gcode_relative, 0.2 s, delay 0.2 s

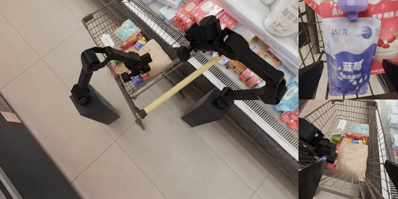R 215 -125 481, 46 60 -65, 79 -61 -1, 85. L 185 105 117, 1 0 -100, 50 -87 0, 78. Camera -225 16 1149, 24 0 -97, 3 -100 1

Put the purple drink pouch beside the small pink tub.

T1 G91 G1 X0.0 Y0.0 Z0.0 A0.0 B0.0 C0.0 S85.9
T2 G91 G1 X-0.2 Y-0.1 Z-0.9 A0.0 B0.3 C-0.1 S72.8
